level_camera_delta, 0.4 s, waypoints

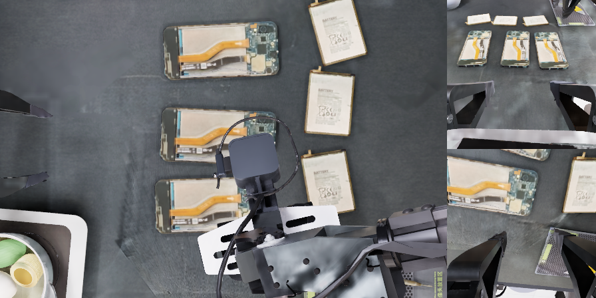R 40 784 -83, 0 100 6, 97 -1 22, 54. L -229 754 20, 87 50 0, 0 1 -100, 63. Camera 865, -2 100 2, 100 2 0

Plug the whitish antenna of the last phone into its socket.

R563484513502499498508 L500500500500500499501
